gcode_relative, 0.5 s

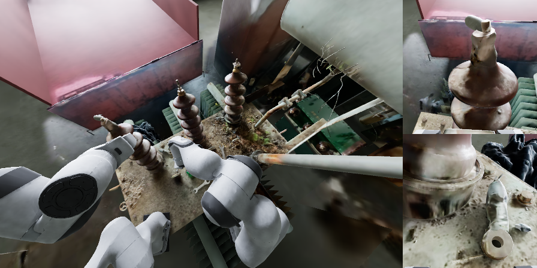R 434 141 62, 12 69 -71, 99 -15 3, 52. L 359 290 524, 53 40 -75, 58 -82 -3, 36. Camera 209 -42 962, 39 -3 -92, -9 -100 0

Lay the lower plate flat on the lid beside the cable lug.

T1 G91 G1 X-20.3 Y-59.2 Z23.8 A-1.1 B0.4 C-0.7 S52.8
T2 G91 G1 X-13.2 Y-32.5 Z-61.7 A-0.6 B0.5 C1.0 S24.9
